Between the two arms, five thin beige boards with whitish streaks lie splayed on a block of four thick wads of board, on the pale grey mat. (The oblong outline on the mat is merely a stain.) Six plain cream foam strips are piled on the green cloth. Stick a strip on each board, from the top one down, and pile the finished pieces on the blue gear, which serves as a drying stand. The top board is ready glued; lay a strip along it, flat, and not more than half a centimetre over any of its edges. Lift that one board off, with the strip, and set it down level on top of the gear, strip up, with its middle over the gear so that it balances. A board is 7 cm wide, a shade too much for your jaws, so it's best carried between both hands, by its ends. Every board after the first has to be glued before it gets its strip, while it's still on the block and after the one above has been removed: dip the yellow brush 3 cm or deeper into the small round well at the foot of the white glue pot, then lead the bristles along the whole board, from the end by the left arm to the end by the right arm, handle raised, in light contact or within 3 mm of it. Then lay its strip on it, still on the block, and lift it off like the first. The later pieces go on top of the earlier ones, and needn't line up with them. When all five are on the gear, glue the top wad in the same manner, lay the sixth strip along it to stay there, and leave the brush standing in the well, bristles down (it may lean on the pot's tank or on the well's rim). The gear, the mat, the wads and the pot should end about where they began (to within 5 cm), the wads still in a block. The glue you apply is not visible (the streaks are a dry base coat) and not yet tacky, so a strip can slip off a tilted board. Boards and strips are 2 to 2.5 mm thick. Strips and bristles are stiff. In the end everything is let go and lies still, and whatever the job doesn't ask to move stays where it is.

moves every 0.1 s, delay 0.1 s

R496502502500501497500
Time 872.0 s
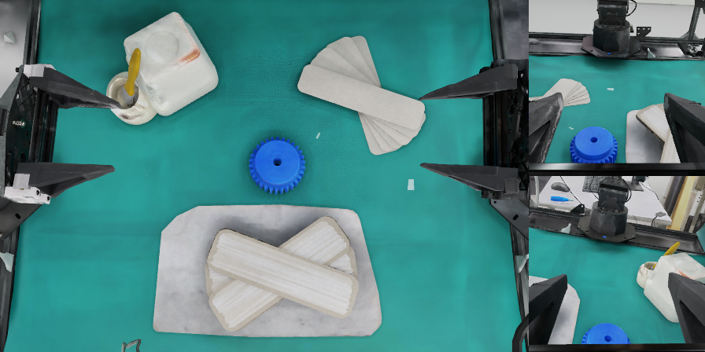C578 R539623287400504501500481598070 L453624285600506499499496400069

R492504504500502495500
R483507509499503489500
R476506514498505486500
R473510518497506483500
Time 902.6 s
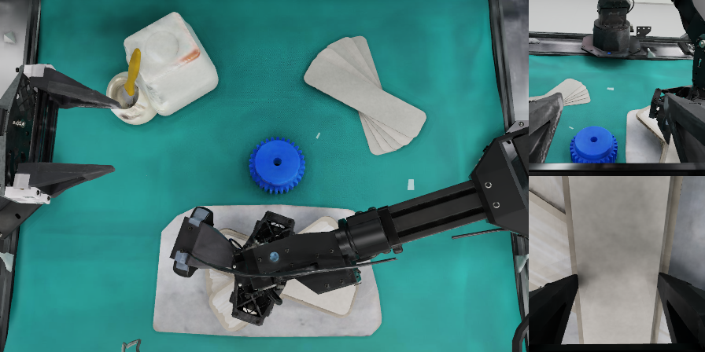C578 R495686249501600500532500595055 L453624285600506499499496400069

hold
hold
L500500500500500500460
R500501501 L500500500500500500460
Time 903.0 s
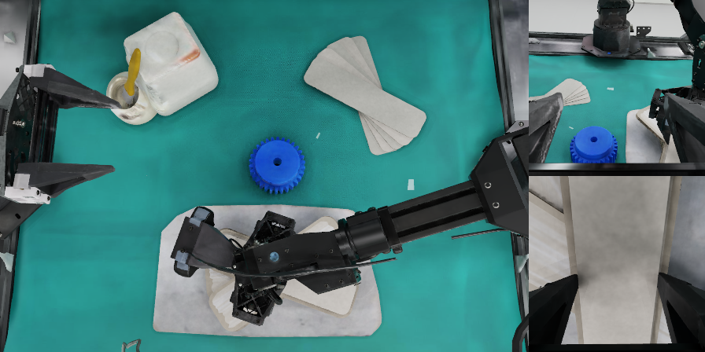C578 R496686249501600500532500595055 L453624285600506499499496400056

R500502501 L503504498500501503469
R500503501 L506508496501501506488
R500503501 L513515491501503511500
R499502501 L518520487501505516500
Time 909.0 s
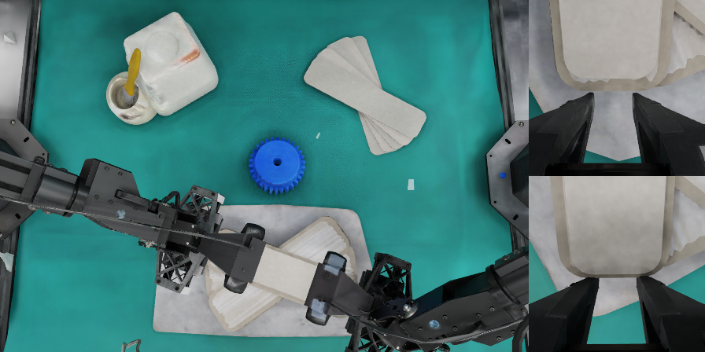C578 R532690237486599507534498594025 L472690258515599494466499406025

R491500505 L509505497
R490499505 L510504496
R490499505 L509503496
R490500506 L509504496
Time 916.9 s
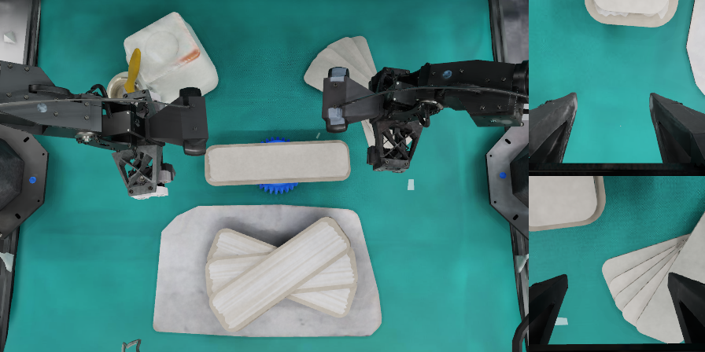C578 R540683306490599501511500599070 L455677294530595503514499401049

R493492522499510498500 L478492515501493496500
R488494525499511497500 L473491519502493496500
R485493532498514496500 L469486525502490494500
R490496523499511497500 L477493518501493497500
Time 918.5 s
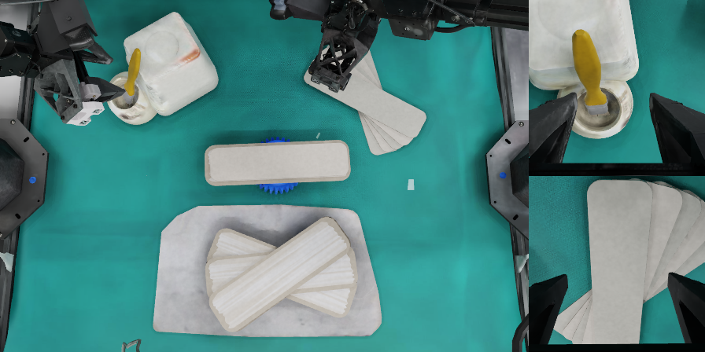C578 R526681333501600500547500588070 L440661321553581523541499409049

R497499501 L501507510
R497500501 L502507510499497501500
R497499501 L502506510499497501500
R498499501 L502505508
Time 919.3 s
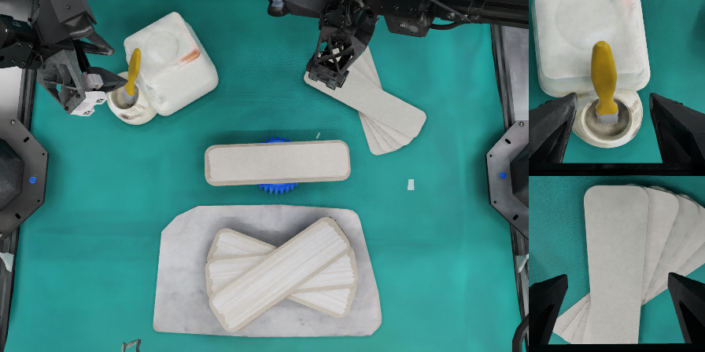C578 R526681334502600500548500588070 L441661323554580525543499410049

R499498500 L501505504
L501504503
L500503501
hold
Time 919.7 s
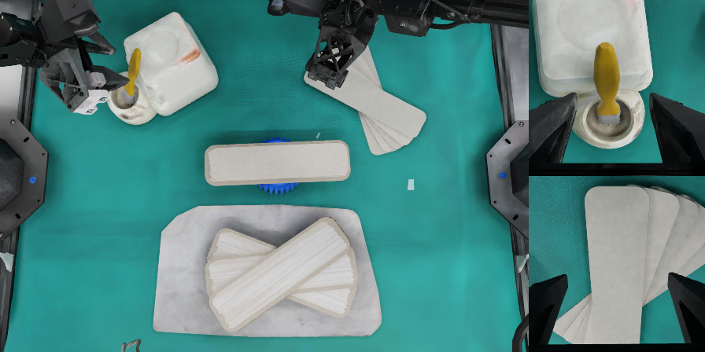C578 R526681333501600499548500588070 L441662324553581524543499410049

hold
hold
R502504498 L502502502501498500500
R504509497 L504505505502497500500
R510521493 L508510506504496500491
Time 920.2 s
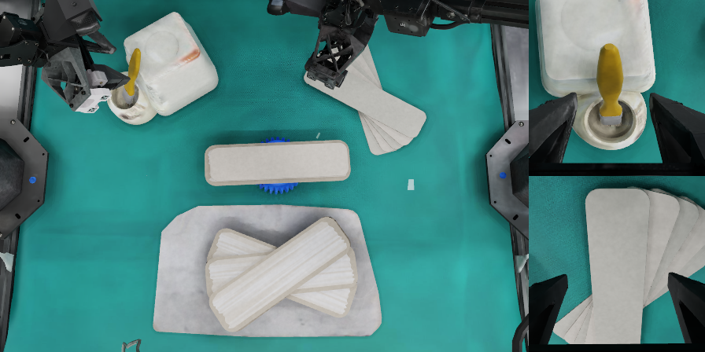C578 R525682334500600500549500587070 L441663326552581527546500411049

R515531489 L510513506504496500491
R513531489 L510515504503499500494
R510528490 L508517502
R508526493 L504514500
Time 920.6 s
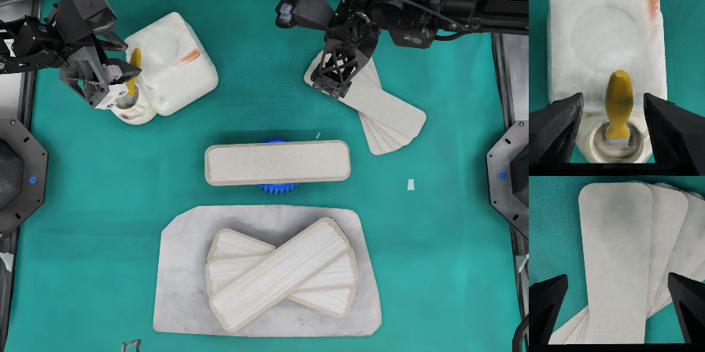C578 R528690332499600500549500587070 L445666329552579532550503413040

R506524494 L502511498
R505521494 L499508496
R505519494 L498506495
R505514494 L498505495
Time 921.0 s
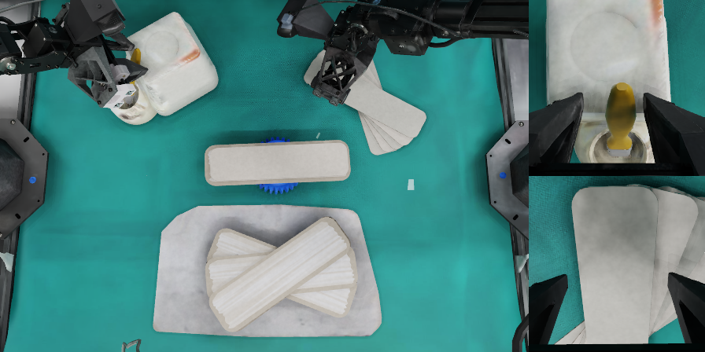C578 R528696332499600500549500587070 L446668330552579533550503413040

R505511494 L498505495
R505508494 L498505495500501502471
R505506494 L498505495500501502471
R505506493 L498504495499501501483
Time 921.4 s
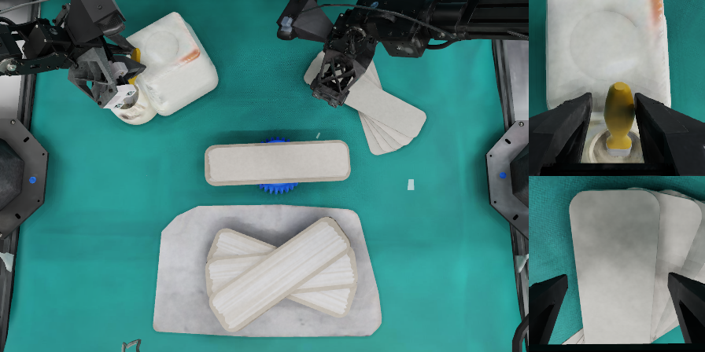C578 R528696332499600500549500587070 L446668329551579533550504413019

R505506493 L498504497499500501492
R504505495 L497503498499500501493
R502503497 L497503498500500501493
R502502498 L497503498
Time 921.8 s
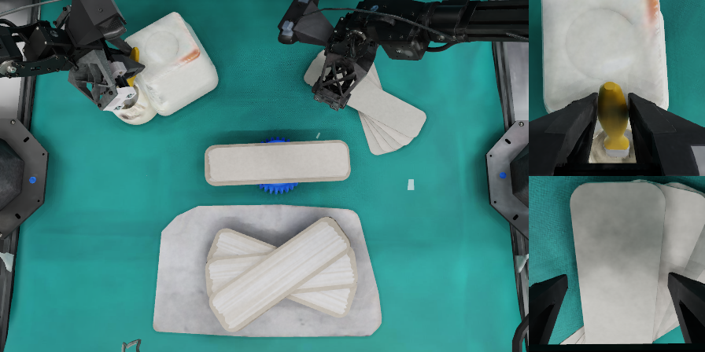C578 R529697331500600500549500587070 L446668329551580532550503413019

R502502498 L499502499
R501501498 L499502499
L499502500
L499499500
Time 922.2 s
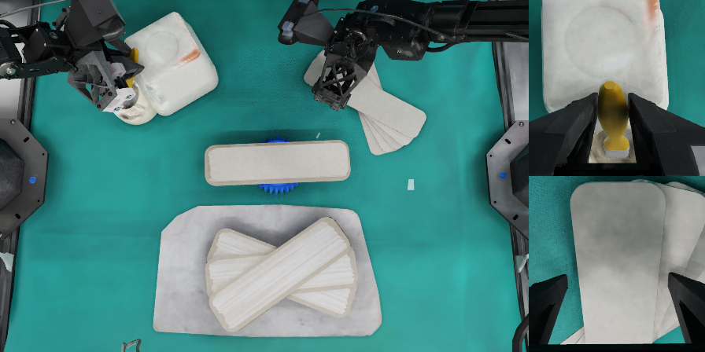C578 R529697331500600500549500587070 L446668329551580533550504413019

L500495500
L502482501
L505468503
L509455504
L511448506501500497490
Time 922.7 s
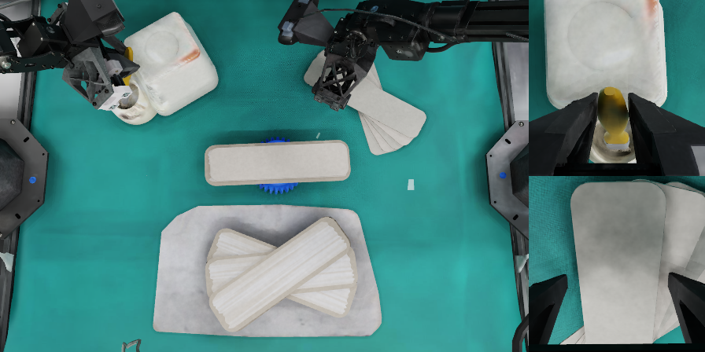C578 R529697331500600500549500587070 L445663328548582531550504413019

L510456505502500496490
L512463492502500496490
L514466480502499496490
L517473469503501497490
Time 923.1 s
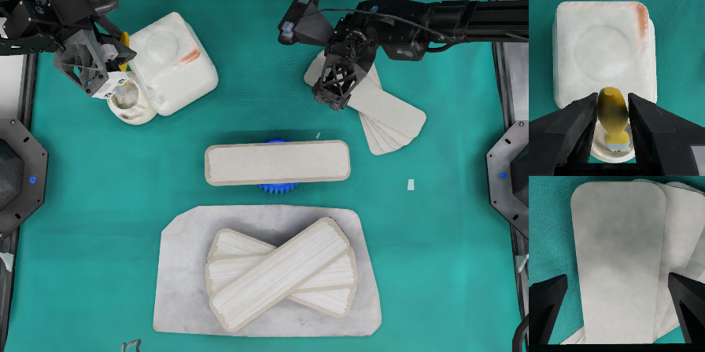C578 R529697331500600500549500587070 L448653325548582530551502414019

L517480465503501497490
L516486464503501496490
L513487476503501496490
L513488476503501497490
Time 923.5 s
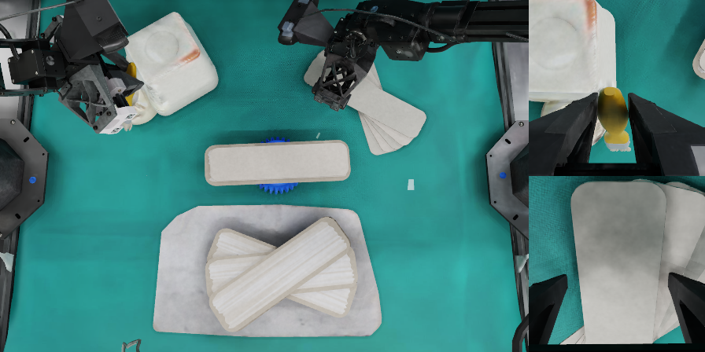C578 R529697331500600500549500587070 L452652312548582531550503414019

L513489473502499497490
L516490463502500497490
L514489473502501497490
L514489474502501497490
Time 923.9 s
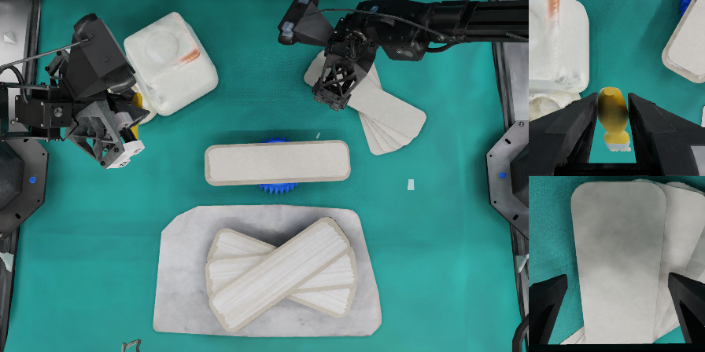C578 R529698331500600500549500587070 L454652301548582532551504414019

L515490472501499496490
L517490462501500496490
L514490471502501497490
L514490472502501497490
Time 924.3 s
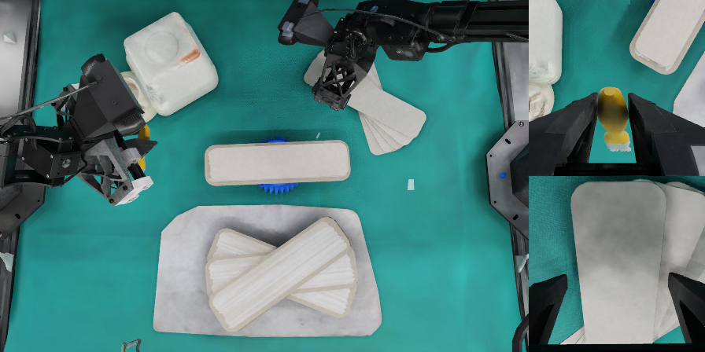C578 R529698331500600500549500587070 L457652290548581534553504415019

L516491470501499497490
L517491462500500496490
L514490471500501496490
L514490472500500496490
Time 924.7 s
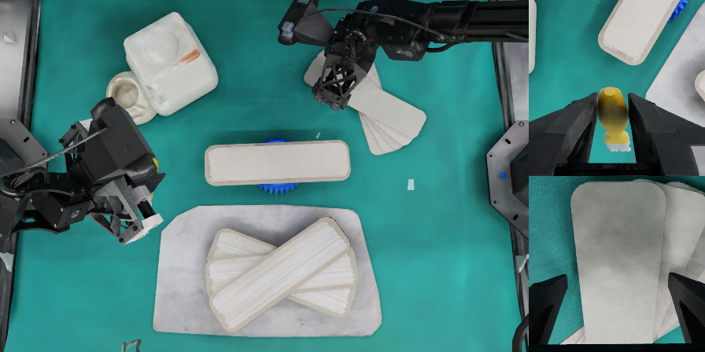C578 R529698331500600500549500587070 L460653279548581534553505415019

L516491469500499497490
L517491461500500497490
L514490470500500496490
L514490470500500496490
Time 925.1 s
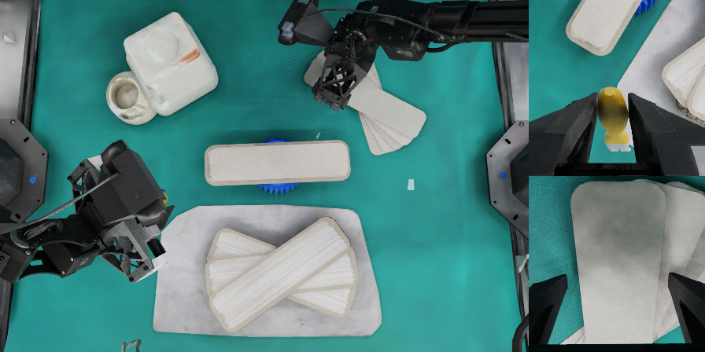C578 R529698331500600500549500587070 L463653269547581535554505416019

L516489467500499496490
L517490460500499496490
L514490470500500496490
L514489470499500496490
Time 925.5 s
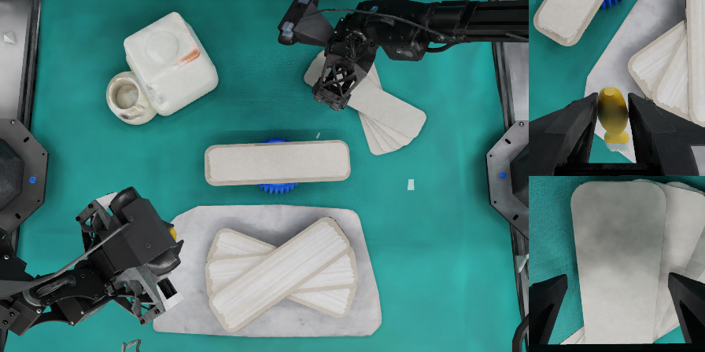C578 R529698331500600500549500587070 L467654257547580537555505417019

L515489467499499496490
L516489460499499496490
L512490469499500496490
L513489470498500496490
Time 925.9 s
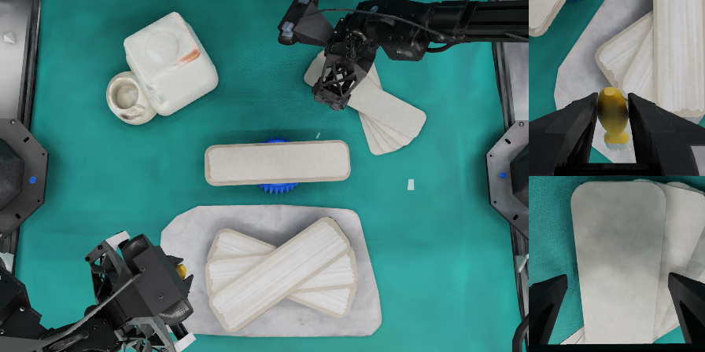C578 R529698331500600500549500587070 L470654246547580538556506417019

L515488467498499496490
L516489463498499496490
L512488471498499496490
L514489479498499496490
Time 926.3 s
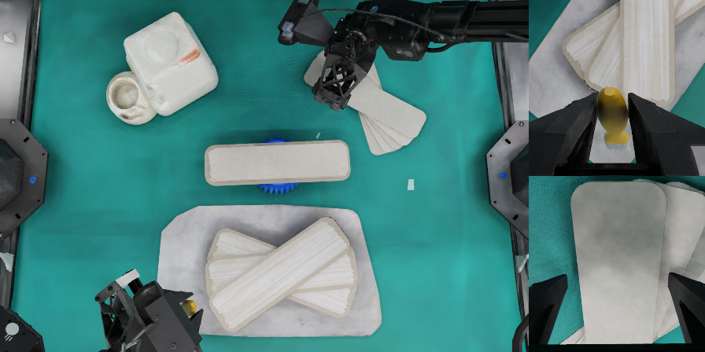C578 R529698331500600500549500587070 L474655235548579538557505418019

L517490484498499497490
L517490488498499496490
L516489496498499496490
L515489502498500496490
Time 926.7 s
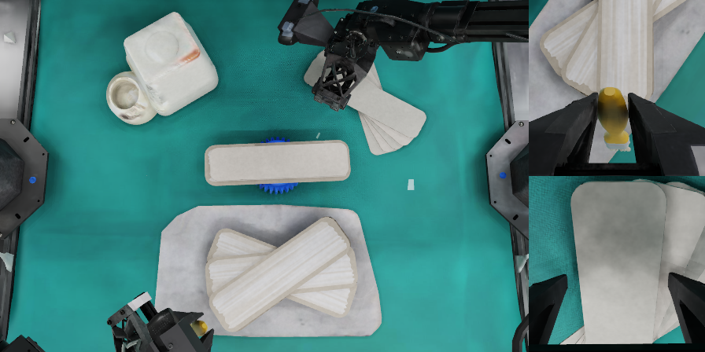C578 R529698331500600500549500587070 L477657231547579538557505418019

L515488504498500496490
L516487506498499496490
L515487506499499496490
L515487506499500496490
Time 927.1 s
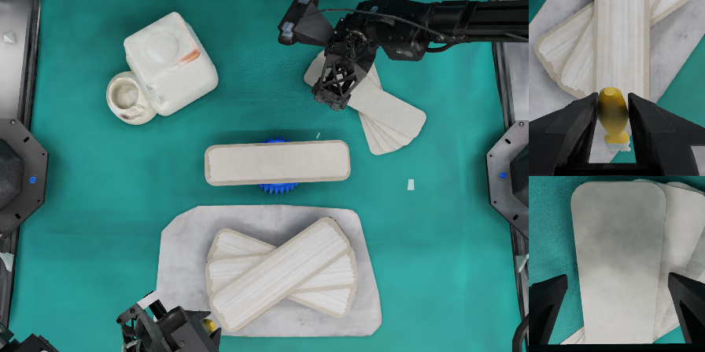C578 R529698331500600500549500587070 L479658232547580538558505419019

L515487507499500496490
L512485505498500496490
L510485504498500496490
L508484502498500496490
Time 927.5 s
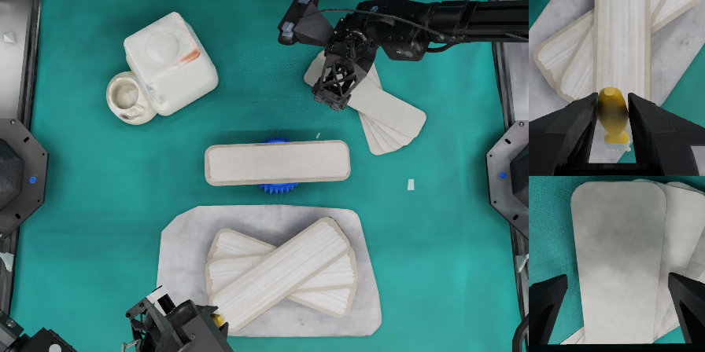C578 R529698331500600500549500587070 L481659234547580538557505418019

L507484501498500496490
L507484502499500496490
L508484502499499496490
L506486502499499497490
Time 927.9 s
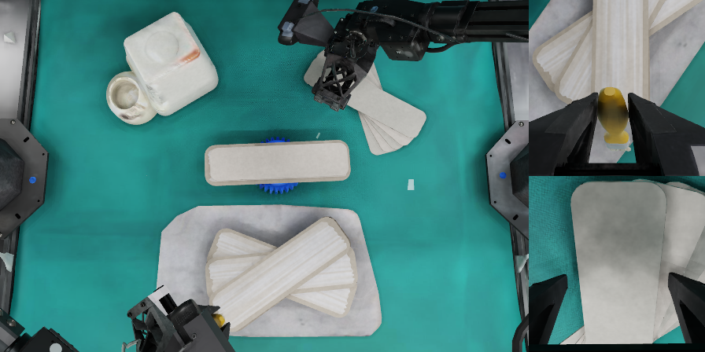C578 R529698331500600500549500587070 L482657233548579538557504418019

L503490501
L501492501
L501494500
L501495500
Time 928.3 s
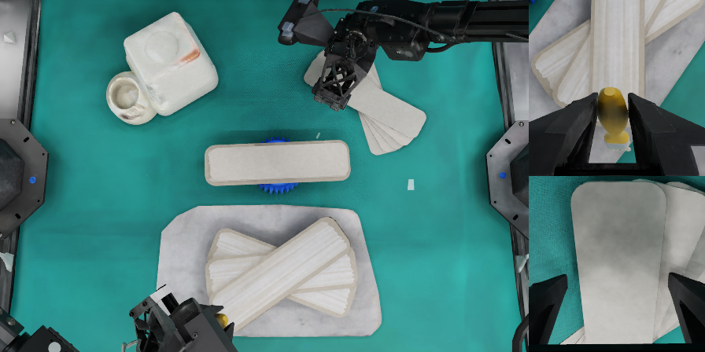C578 R529698331500600500549500587070 L483655234549578538558503418019

hold
hold
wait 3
L503501503499501501490
L505501505498501502490
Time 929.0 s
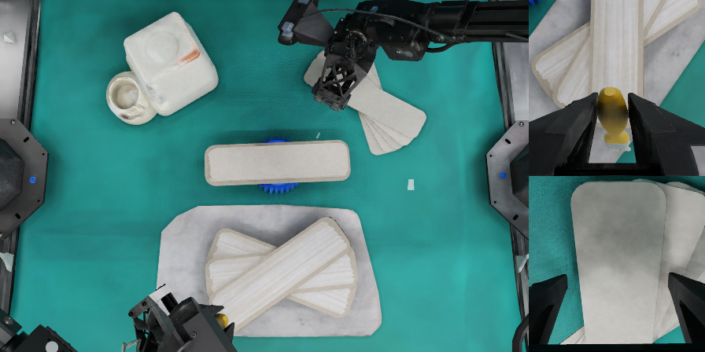C578 R529698331500600500549500587070 L484655234549579537557503418019

L510501510497501503490
R500499500 L513502512496501504490
R500499500500500500475 L512505511497501503490
R500499500500500500475 L510506509497500502490
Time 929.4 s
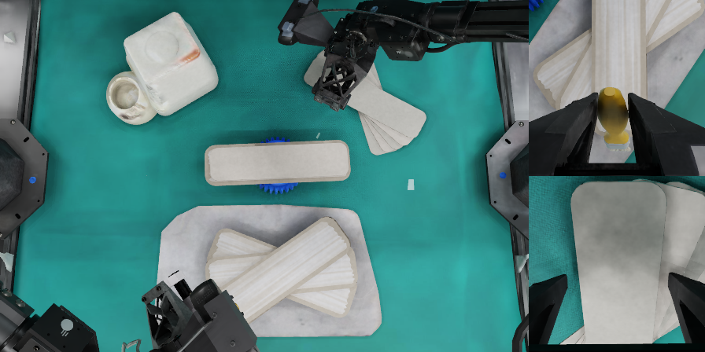C578 R530697331501600500548500587060 L487655239547582534556503417019

R499499499500500500486 L506508504
R499499499500501500491 L504509500
R499500499500500500491 L502508498
R499500500500500500491 L501509499
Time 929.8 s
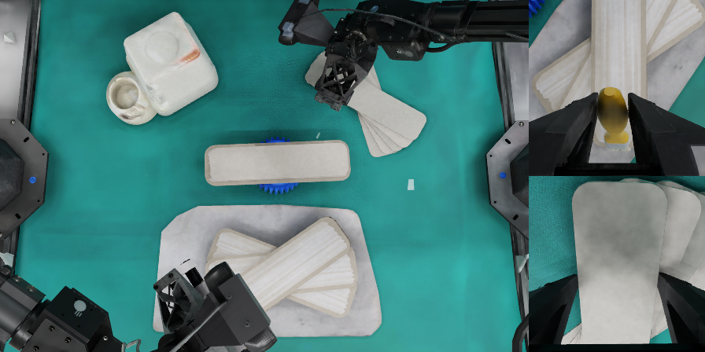C578 R530697331501600500549500587055 L489656240547582533556501417019

R499495500 L500508498
R499490500 L500508499
R499486500 L500508499
R498482502 L499508498
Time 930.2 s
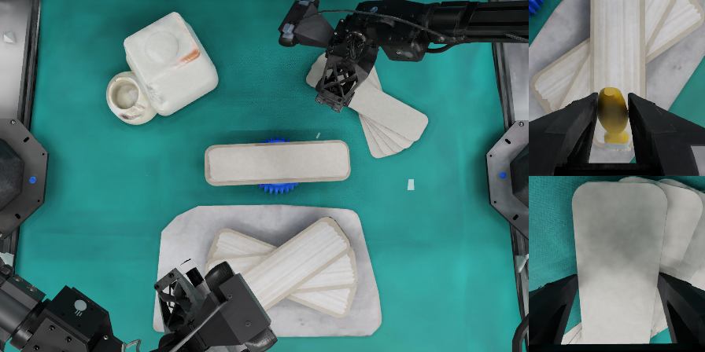C578 R531697329504600498548500588055 L489656240547582532556501417019

R495479505502501503490 L500508499
R493478507502501504490 L500505499
R493478508503501504490 L500503500
R492477509503501505490
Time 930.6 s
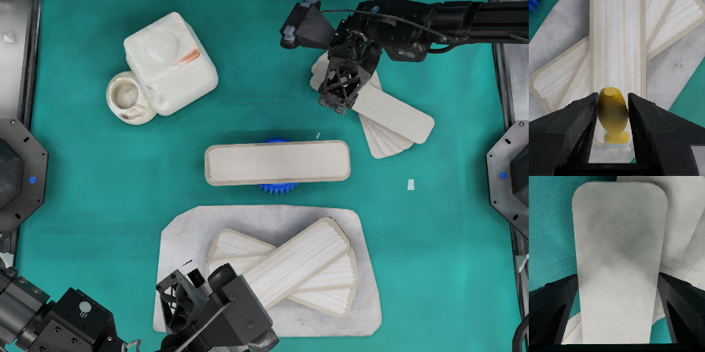C578 R532695328506600496549500587055 L489657239546583533556501417019

R491478510503501505490
R491480510503500505490
R491481510503500505490
R492483510503501504490
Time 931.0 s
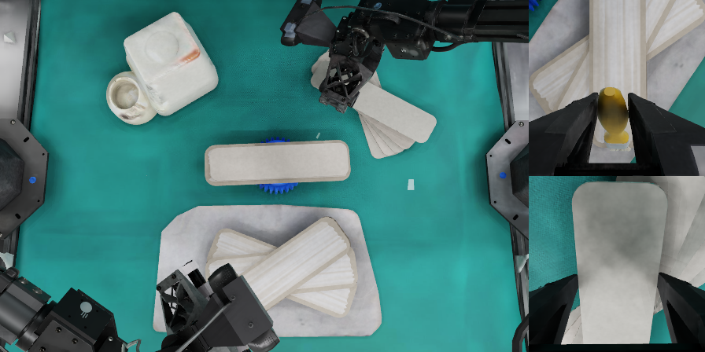C578 R532693328505600496549501587055 L489657239546583533556501417019

R492484510503501504490
R492485510503500505490
R491485510503500505490
R492486510503501505490
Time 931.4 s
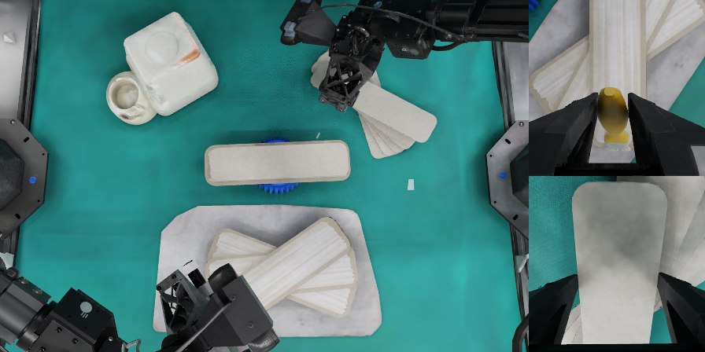C578 R531692328504600497549501587055 L489657239546583533556501417019

R494488509503500504490
R496493506
R499497505
R500499503
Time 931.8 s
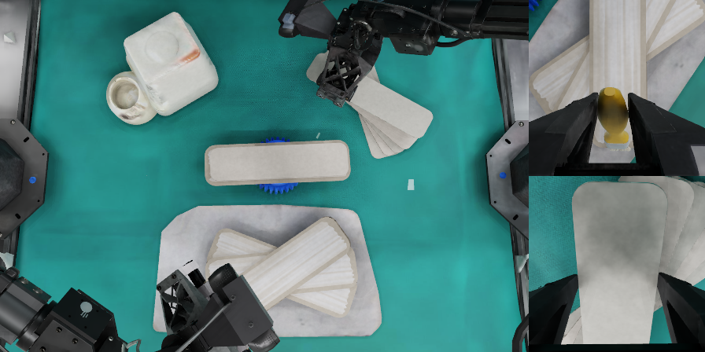C578 R530689330501600499549500587055 L489657239546583533556501417019

hold
hold
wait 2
R500500500500500499508 L504500503501500500508
L509500506
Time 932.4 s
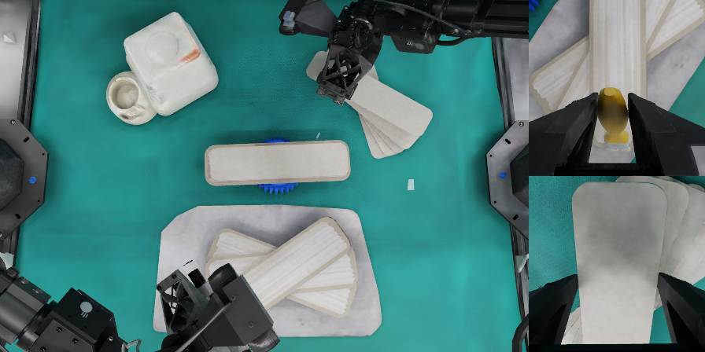C578 R530689330501600499549500587055 L489658240546583533556502417019

L519500512501500498500
L527497517501500496500
L530496519501500496500
L531495519502500496500
